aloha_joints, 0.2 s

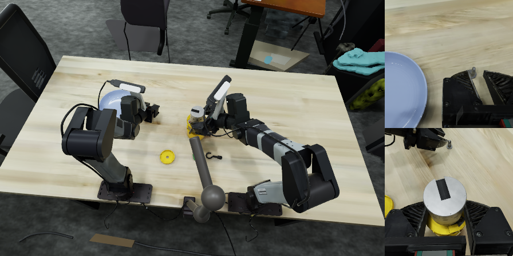R joints 25 77 37 2 -32 -22, 295 0 130, 38 76 -52, 89 -45 0, 56. L joints 1 91 23 38 11 6, 396 216 53, 85 -18 -50, -21 -98 0, 24. Camera -170 -8 846, 50 3 -87, 9 -100 2
[0.010, 1.589, 0.399, 0.660, 0.197, 0.107, 0.26, 0.432, 1.342, 0.650, 0.030, -0.556, -0.386, 0.60]

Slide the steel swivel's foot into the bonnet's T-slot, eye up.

[0.001, 1.674, 0.405, 0.738, 0.189, 0.100, 0.25, 0.432, 1.342, 0.650, 0.030, -0.556, -0.386, 0.16]
